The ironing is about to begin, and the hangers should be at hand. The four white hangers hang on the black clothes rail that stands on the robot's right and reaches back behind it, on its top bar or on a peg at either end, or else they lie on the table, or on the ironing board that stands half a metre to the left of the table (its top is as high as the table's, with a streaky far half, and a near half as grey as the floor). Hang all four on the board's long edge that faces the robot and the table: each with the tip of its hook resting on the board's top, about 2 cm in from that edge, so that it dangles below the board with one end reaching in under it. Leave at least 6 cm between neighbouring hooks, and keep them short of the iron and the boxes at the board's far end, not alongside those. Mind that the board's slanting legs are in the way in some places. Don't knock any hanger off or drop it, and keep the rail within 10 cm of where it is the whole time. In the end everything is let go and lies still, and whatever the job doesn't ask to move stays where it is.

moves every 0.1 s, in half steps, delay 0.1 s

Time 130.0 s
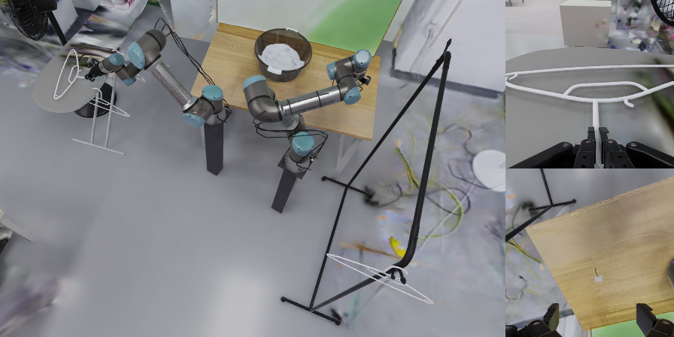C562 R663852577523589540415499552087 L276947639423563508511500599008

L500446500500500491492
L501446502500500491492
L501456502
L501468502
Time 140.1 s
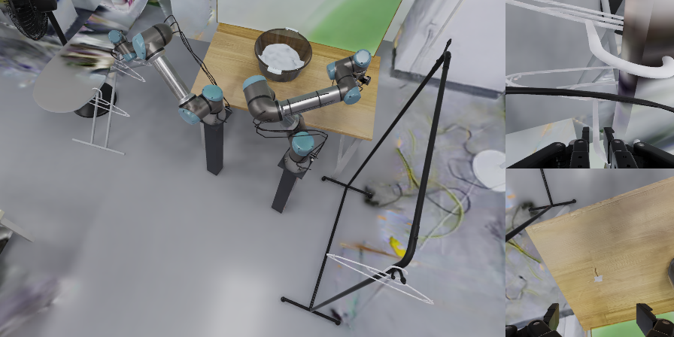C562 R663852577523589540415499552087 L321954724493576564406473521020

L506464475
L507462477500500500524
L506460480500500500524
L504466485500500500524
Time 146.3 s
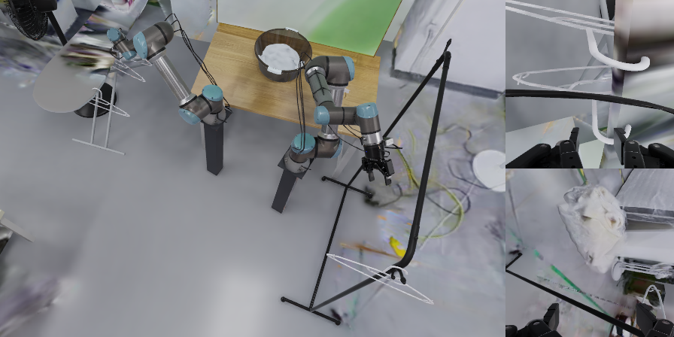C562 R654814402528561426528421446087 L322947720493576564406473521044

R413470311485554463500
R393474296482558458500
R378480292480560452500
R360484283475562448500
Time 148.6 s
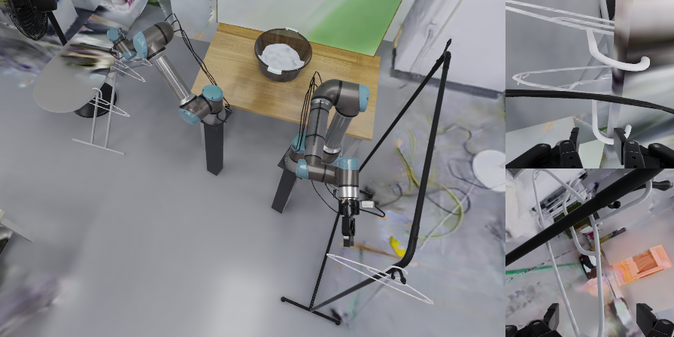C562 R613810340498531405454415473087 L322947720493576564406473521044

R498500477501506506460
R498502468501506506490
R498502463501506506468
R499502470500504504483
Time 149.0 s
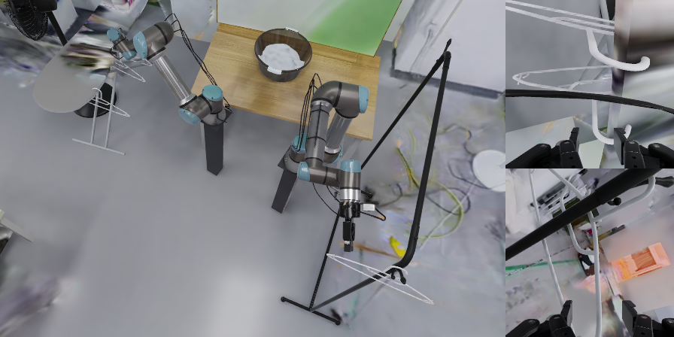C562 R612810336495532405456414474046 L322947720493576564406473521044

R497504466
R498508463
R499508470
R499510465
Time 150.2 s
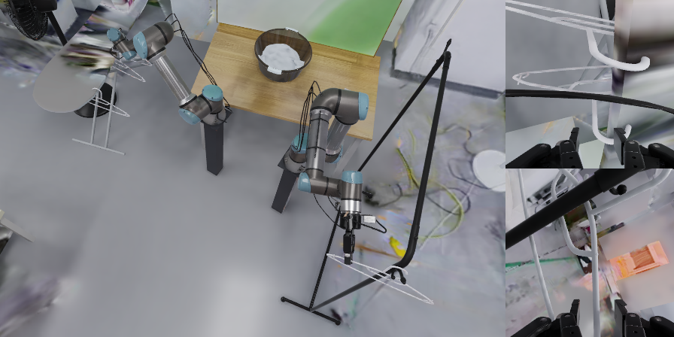C562 R612812327493531405457414474043 L322947720493576564406473521044

R502500499500500500460
R500500500
R500500500500500500468
R501500502500500500483
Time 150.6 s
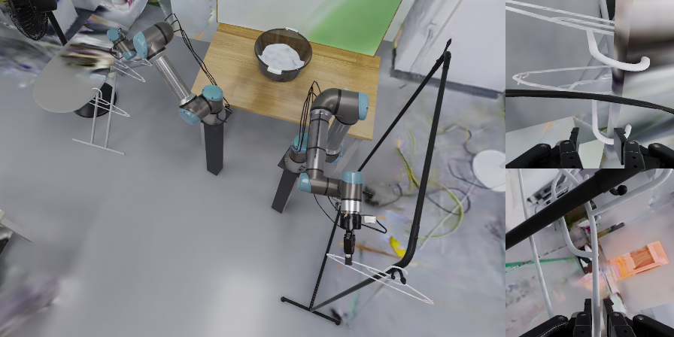C562 R612812327493531405457414474008 L322947720493576564406473521044

R498490496500500500492
R496480491500500500492
R495476489500500500492
R491474482
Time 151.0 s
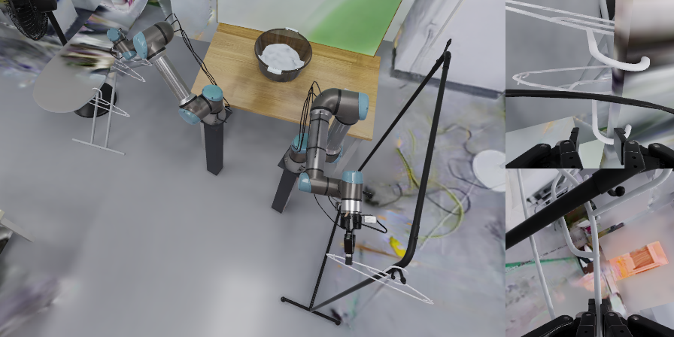C562 R612811327493531405457414474008 L322947720493576564406473521044

R489472476
R489476476
R488474475
R487472473
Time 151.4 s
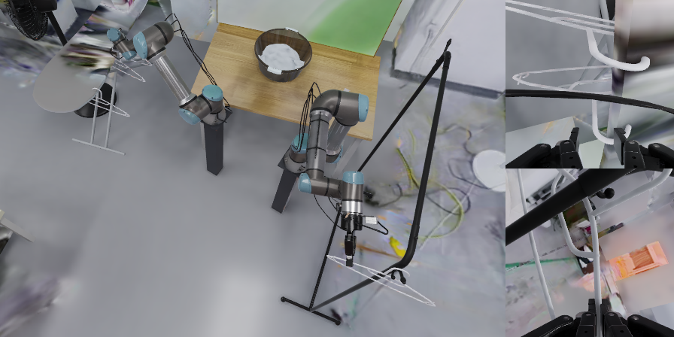C562 R611808324493531405457414474008 L322947720493576564406473521044

R489476476
R488472475
R487470473
R489474476
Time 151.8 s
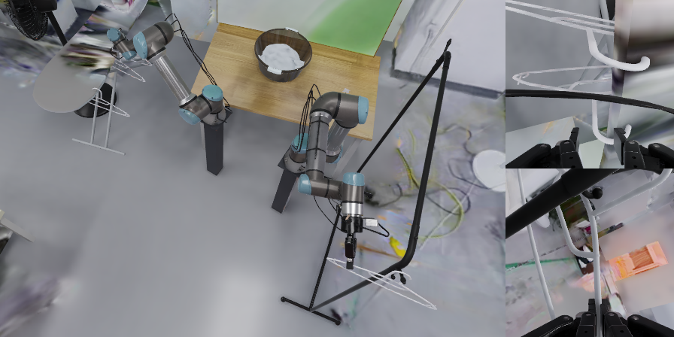C562 R610804321493531405457414474008 L322947720493576564406473521044

R486472476
R486470476
R488474479
R488474475
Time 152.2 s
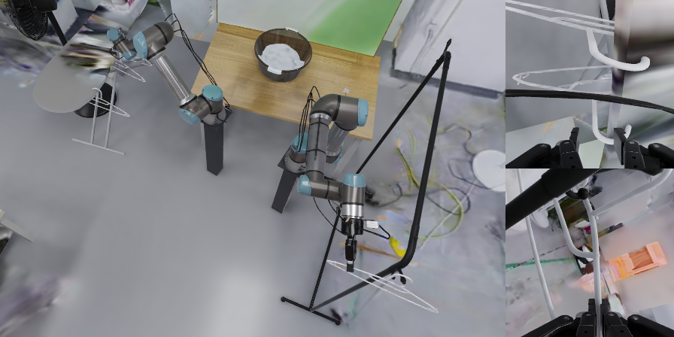C562 R608800318493531405457414475008 L322947720493576564406473521044

R487472473
R488476475
R489482476
R490486478
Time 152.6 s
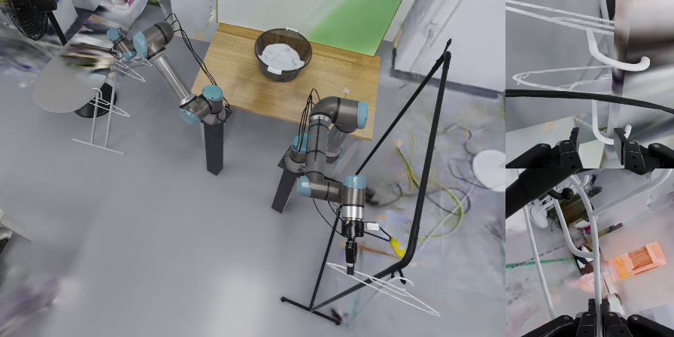C562 R607797315493531405457414475008 L322947720493576564406473521044

R489490481
R490492483
R491494485
R491494486
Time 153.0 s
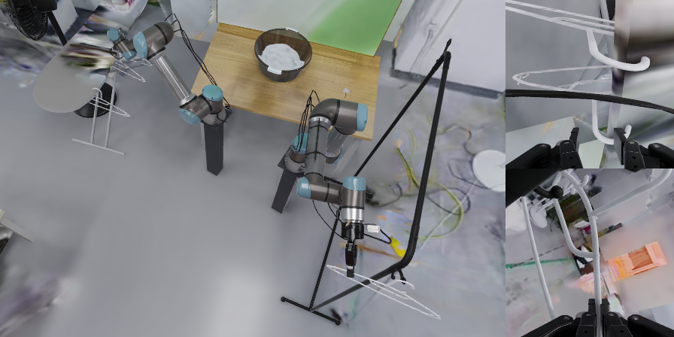C562 R606796313493531405457414475008 L322947720493576564406473521044

R492496488
R492496488
R495498489
R495498489
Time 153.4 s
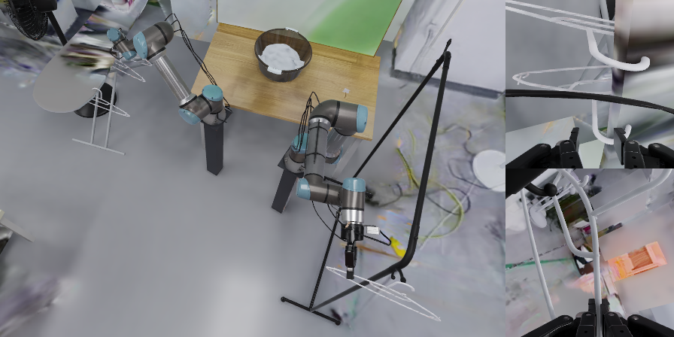C562 R606795311493531405457414475008 L322947720493576564406473521044

R495498489
R494500492
R494500492
R494500492
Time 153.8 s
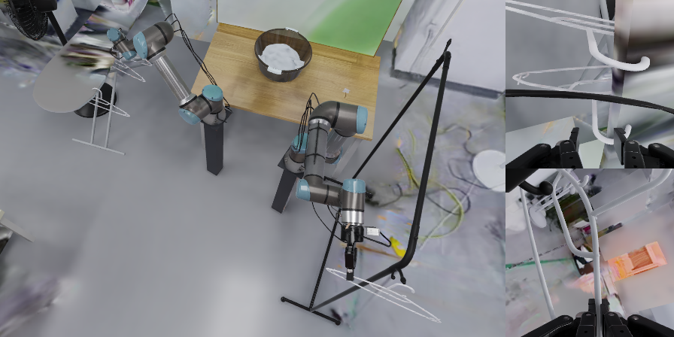C562 R605795310493531405457414475008 L322947720493576564406473521044

R494500492
R494498492
R494498492
R494498492
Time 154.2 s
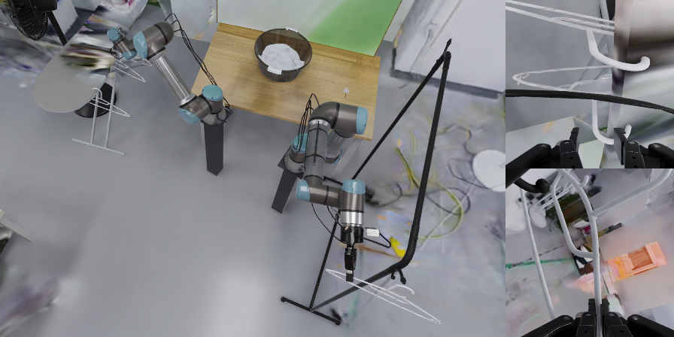C562 R605795309493531405457414474008 L322947720493576564406473521044

R494500492
R494500492
R495500494
R496500495
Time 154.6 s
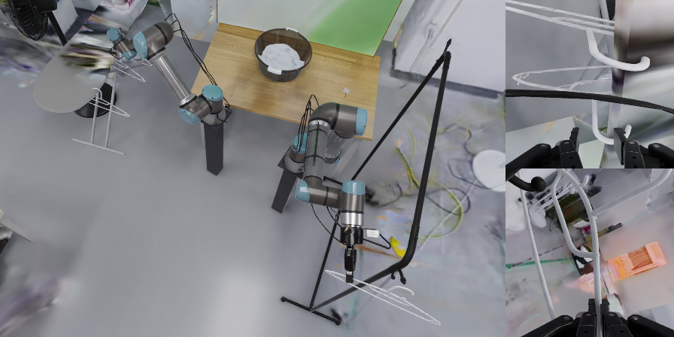C562 R605794309493531405457414474008 L322947720493576564406473521044

R496500497
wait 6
R478508504502504499492
R415528516509516496492
R321560542521534488492
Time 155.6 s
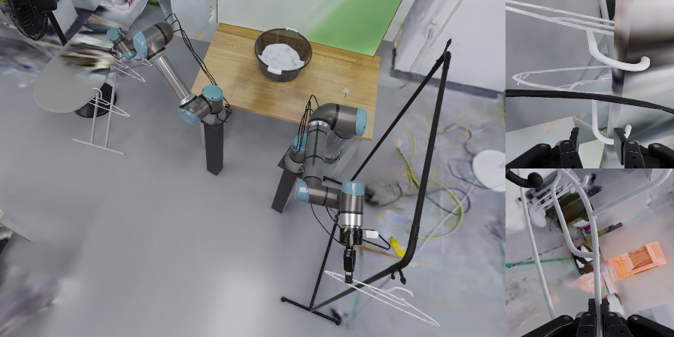C562 R603795308493532405457414474008 L322947720493576564406473521044

R217598584533554480492
R252586579529548482492
R312566566523536487492
R267586605528548480492
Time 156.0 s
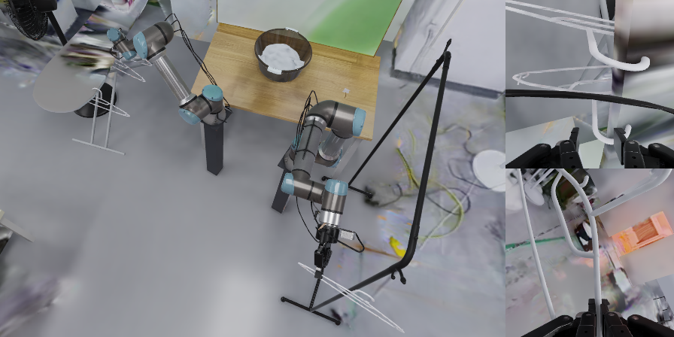C562 R577803314480542412447419474008 L322947720493576564406473521044

R322568586522538485492
R240604653530560475492
R296584629524548480492
R238618699532568469492
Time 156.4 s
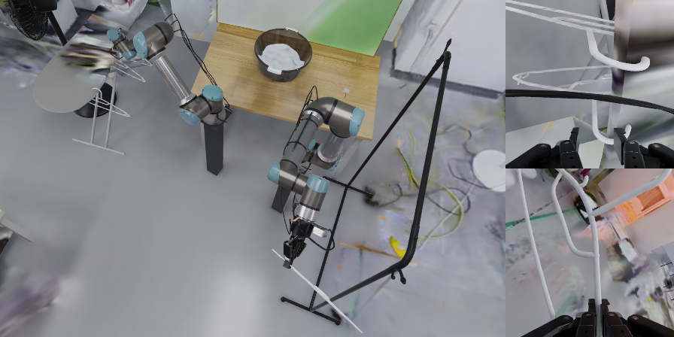C562 R548814328466555423435427477008 L322947720493576564406473521044

R300592663526552475492
R354570626520540482492
R326592686523554474492
R369572648517542481492
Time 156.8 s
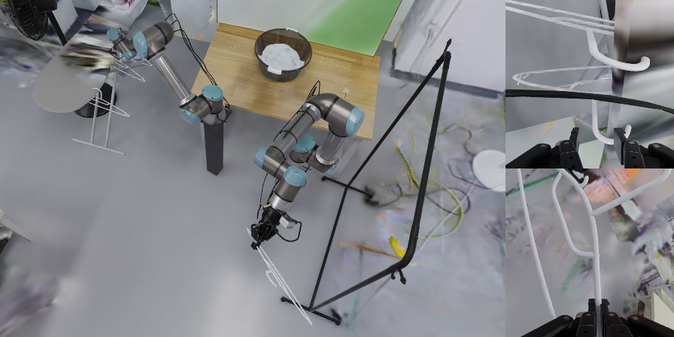C562 R526824345458565436425435484008 L322947720493576564406473521044

R329604724524562471492
R372582679519548475492
R362600733523560469492
R401576679518546476492
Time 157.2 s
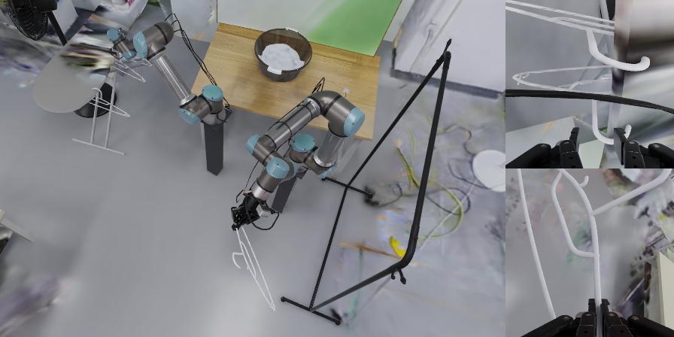C562 R508835367453574452417445496008 L322947720493576564406473521044

R404586709519552474492
R418584706518552472492
R437572682515546475492
R458552632509534482492
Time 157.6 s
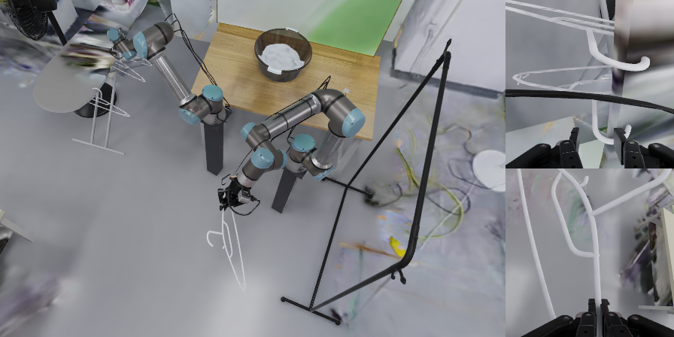C562 R495845391453583469412454510008 L322947720493576564406473521044

R477532584506520490492
R490518544504510494492
R497508521
R501504511
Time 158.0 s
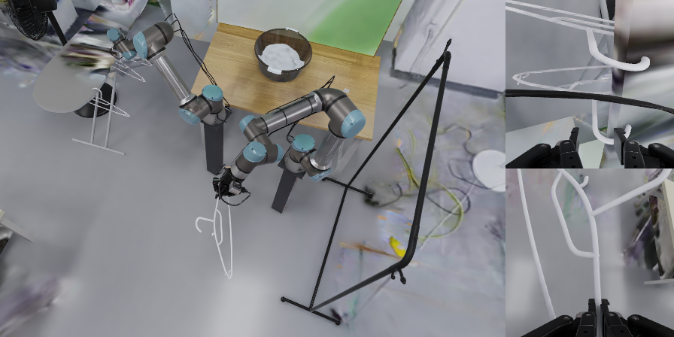C562 R491849404455586477411459518008 L322947720493576564406473521044

R501502506
hold
hold
hold
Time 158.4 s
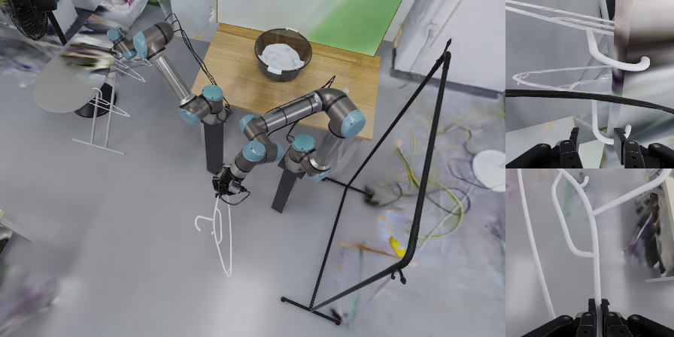C562 R491850405456587477411459519008 L322947720493576564406473521044

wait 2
R492504502500504500492
R467514515504514498492
R430530539507530497492
R385550570513548494492
R342570605518566491492
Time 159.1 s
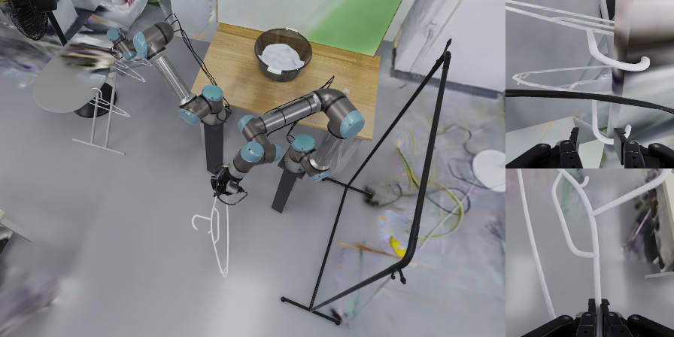C562 R486852408455588482412460525008 L322947720493576564406473521044

R306590642523584492492
R341574621519570493492
R323588650524582495492
R311602682529592500492
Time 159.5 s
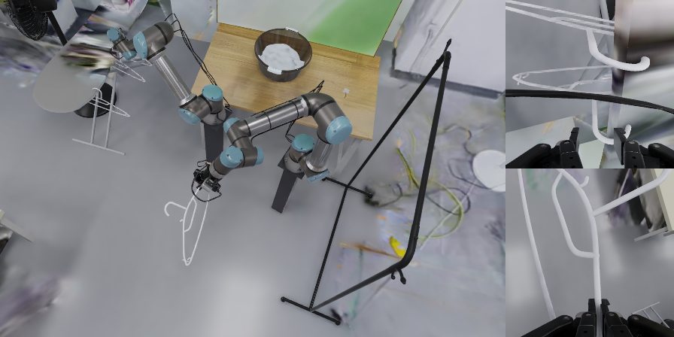C562 R468861421456590501420460545008 L322947720493576564406473521044

R348584651524574500492
R330600688530586503492
R378574644523564502492
R357590684529578506492
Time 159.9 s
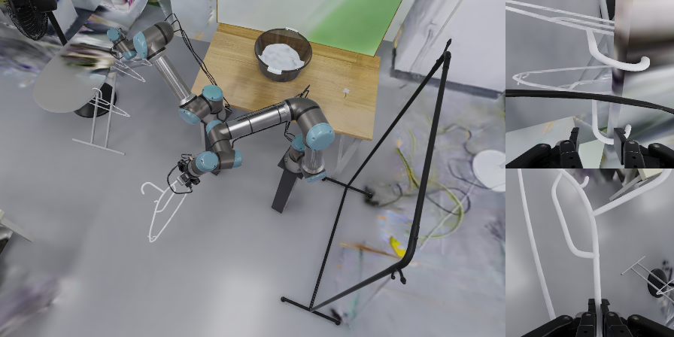C562 R448872440461588526439454564008 L322947720493576564406473521044

R345608725538588511492
R375590689531574510492
R368604723540582514492
R407576668529558511492
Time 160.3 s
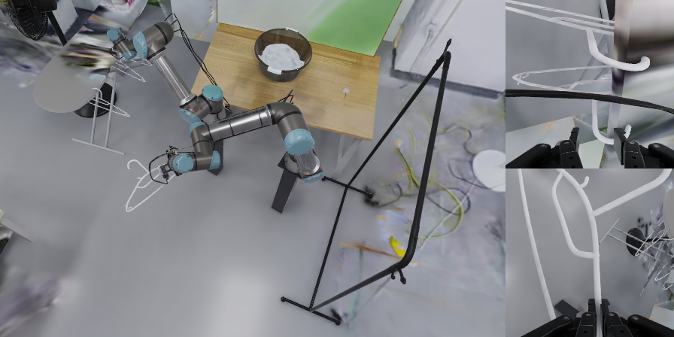C562 R429885466472581551467442574008 L322947720493576564406473521044

R400592702538566515492
R398604729544572519492
R419586689538558515492
R420596710544560519492
